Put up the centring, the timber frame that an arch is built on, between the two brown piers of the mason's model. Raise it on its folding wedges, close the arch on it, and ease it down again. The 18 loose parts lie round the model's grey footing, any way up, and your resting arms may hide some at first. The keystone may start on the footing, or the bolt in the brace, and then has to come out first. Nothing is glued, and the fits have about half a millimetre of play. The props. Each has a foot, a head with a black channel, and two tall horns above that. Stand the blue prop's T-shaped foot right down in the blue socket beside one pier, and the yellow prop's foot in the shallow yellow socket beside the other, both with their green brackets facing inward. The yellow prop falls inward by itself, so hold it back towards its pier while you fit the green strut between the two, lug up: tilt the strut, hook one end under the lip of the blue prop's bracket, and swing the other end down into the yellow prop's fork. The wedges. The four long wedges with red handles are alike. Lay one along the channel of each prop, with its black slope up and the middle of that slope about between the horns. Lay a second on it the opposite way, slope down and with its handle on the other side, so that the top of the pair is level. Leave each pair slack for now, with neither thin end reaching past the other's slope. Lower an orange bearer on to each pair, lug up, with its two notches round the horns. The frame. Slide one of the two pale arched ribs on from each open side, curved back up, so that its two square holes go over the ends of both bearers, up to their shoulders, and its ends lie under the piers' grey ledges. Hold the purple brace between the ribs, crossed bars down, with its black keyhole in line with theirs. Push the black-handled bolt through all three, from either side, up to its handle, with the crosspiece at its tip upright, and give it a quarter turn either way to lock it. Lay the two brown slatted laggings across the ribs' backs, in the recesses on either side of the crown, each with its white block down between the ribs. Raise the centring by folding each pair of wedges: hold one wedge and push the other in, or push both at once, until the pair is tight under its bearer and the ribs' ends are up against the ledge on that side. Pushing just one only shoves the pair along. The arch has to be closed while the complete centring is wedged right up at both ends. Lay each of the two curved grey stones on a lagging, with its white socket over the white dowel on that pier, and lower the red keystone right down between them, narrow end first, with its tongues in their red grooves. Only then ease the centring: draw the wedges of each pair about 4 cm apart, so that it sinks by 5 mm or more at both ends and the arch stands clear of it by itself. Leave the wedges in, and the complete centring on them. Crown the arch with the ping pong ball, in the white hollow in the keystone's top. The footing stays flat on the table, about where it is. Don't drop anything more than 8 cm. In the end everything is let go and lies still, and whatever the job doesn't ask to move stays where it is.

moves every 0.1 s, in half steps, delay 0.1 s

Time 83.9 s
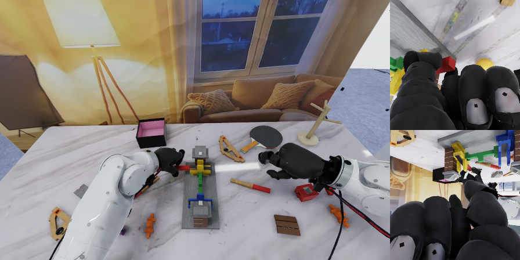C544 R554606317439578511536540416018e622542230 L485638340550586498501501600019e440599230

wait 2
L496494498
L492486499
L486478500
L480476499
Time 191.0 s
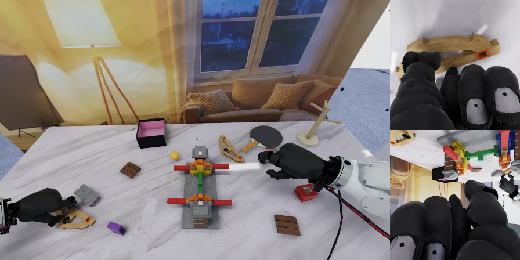C544 R553606317438578511536541416019e613524248 L390649303538592490531497595020e379555221

L487480478492482471500
L488480476492482471500
L489482478492482471500
L491482477492482471500
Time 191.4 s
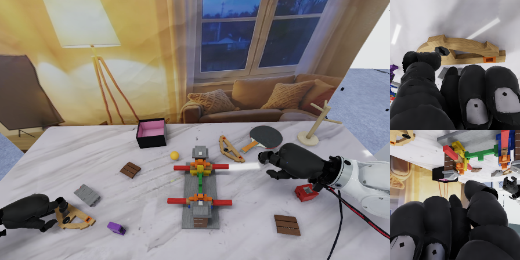C544 R553606317438578511536541416019e613524248 L389644297561579491516498599020e378555219

L497494482493486480500
L504504488497492490500
L507506493499496491500
L508504497498498494500
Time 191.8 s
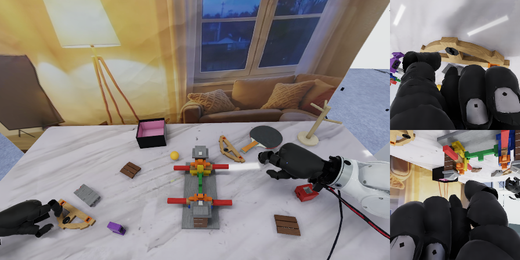C544 R553606317438578511536541416019e613524248 L389643295569572494510500600021e378556218

hold
hold
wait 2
L514512502
L527522503502498499500
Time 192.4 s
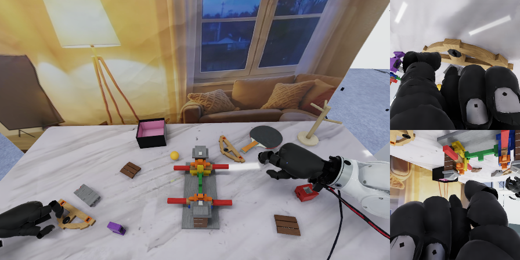C544 R553606317438578511536541416019e613524248 L390644294571571494509500600021e379557218

L527518500
L520516498
L516516498
L519516499
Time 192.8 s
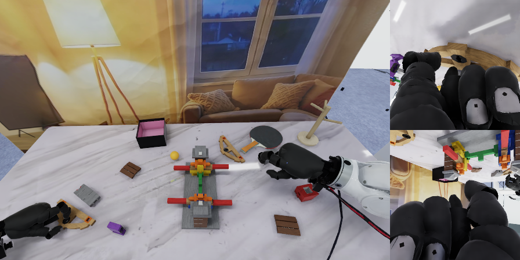C544 R553606317438578511536541416019e613524248 L395648295571570495508500600021e379558218

L514512500
L512512499
L512512499
L506508498
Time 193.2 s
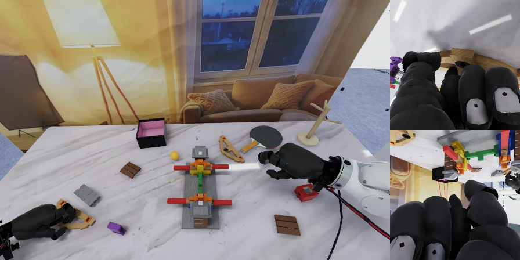C544 R553606317438578511536541416019e613524248 L397650295571570495508499600021e380560218

L508510497
L512514496
L508510497
L504504499500500500493e497494507
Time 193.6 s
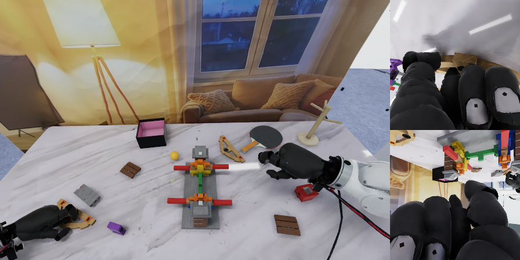C544 R553606317438578511536541416019e613524248 L399652294571570495508499600021e380561219

L500502500501500502493e497492507
hold
L497498502
L497498502
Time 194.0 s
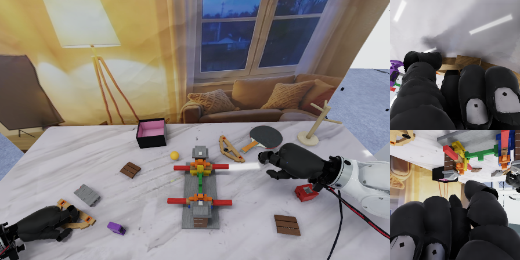C544 R553606317438578511536541416019e613524248 L400652294571570495508499600017e380560219

hold
L498498501500500500493
L498498501500500500493
hold
